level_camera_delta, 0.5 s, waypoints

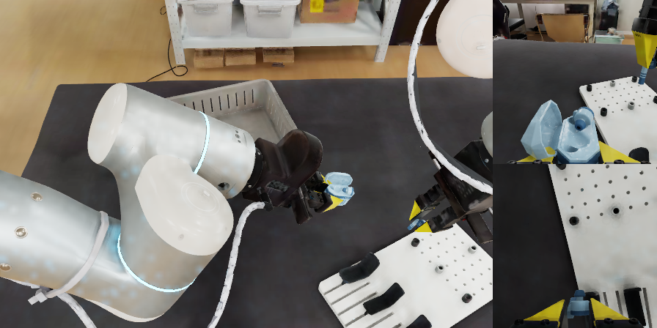R 255 523 341, -23 96 13, 27 19 -94, 15. L 132 541 402, 80 58 15, 19 0 -98, 23. Camera 681, -1 75 66, 100 1 0

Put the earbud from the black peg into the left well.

R431464545499481512485 L500500500500500500477
